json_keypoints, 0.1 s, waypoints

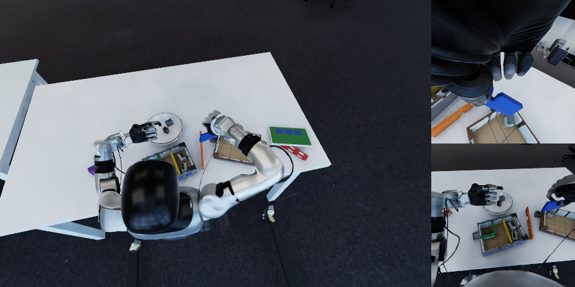R 289 -175 169, -2 -22 -98, -86 -49 13, 7, tips -9 -87 129, -10 -106 128, 0 -81 80, 14 -82 76, 29 -85 72. L 311 35 216, -23 -83 51, 64 -52 -57, 29, tips -7 72 134, -10 114 132, 0 80 80, 14 84 74, 31 84 74. Camera -142 -125 831, 50 -6 -87, -14 -99 0
{"right": {"points": [290.8, -148.8, 285.9, 300.3, -168.2, 167.0, 276.8, -181.7, 170.5], "thumb": [-8.9, -86.7, 129.1], "index": [-10.0, -106.3, 127.9], "middle": [-0.1, -80.7, 80.0], "ring": [14.2, -82.4, 76.0], "little": [29.1, -84.6, 72.3]}, "left": {"points": [337.6, 134.9, 155.4, 326.3, 22.3, 202.2, 294.9, 47.8, 230.1], "thumb": [-6.9, 71.6, 134.1], "index": [-10.0, 113.6, 132.1], "middle": [-0.5, 80.1, 79.5], "ring": [14.3, 83.6, 74.1], "little": [30.7, 84.0, 74.4]}}

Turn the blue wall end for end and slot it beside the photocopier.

{"right": {"points": [269.0, -169.2, 252.5, 291.9, -191.9, 136.5, 277.5, -205.7, 138.1], "thumb": [-9.3, -85.5, 129.8], "index": [-10.1, -107.2, 128.3], "middle": [-0.1, -80.6, 80.1]}, "left": {"points": [337.5, 135.7, 155.2, 326.9, 21.6, 200.1, 292.8, 49.8, 231.1], "thumb": [-6.9, 71.9, 134.1], "index": [-9.9, 113.4, 132.0], "middle": [-0.5, 80.2, 79.4], "ring": [14.3, 83.7, 74.1]}}
